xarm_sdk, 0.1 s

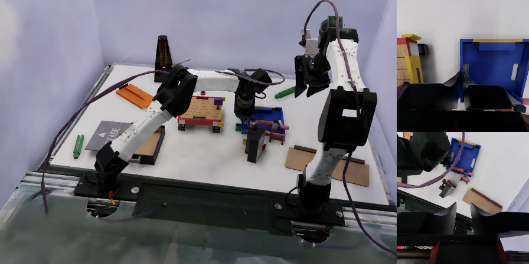R 264 -266 254, 51 29 -81, 33 -94 -13, 36. L 421 -93 23, 64 2 -77, 4 -100 0, 6. Camera -714 -79 863, 77 11 -63, 14 -99 0
right.set_servo_cartesian([264.1, -266.4, 253.8, -171.2, -34.6, 14.1])
right.set_gripper_position(340)
left.set_servo_cartesian([421.0, -92.7, 23.0, 180.0, -39.5, 2.3])
left.set_gripper_position(56)

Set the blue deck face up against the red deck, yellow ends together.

right.set_servo_cartesian([264.2, -266.4, 254.1, -171.3, -34.7, 14.1])
right.set_gripper_position(129)
left.set_servo_cartesian([421.4, -93.0, 33.4, 179.9, -39.7, 2.4])
left.set_gripper_position(0)
